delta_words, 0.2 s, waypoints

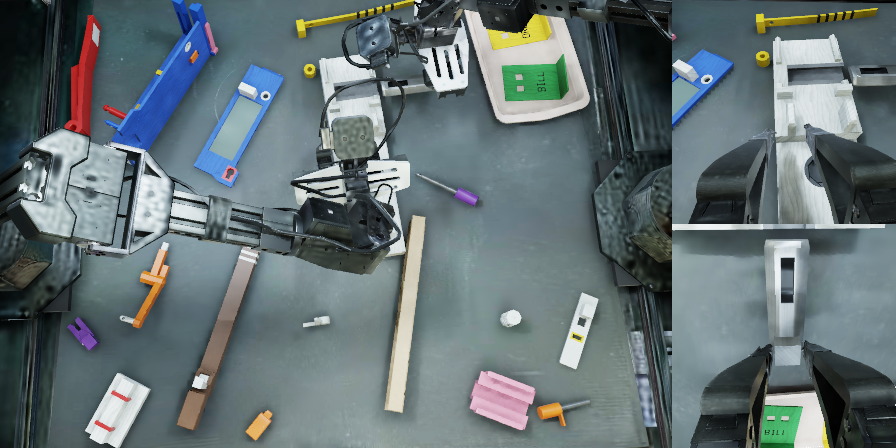R 139 827 432, -2 100 -1, -14 1 99, 20. L 3 814 328, -14 50 85, 99 0 16, 21. Camera 874, -1 97 24, 100 1 0

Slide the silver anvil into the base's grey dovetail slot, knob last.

R right 0 close 20 L up 1 away 14 tipaway 0 close 1
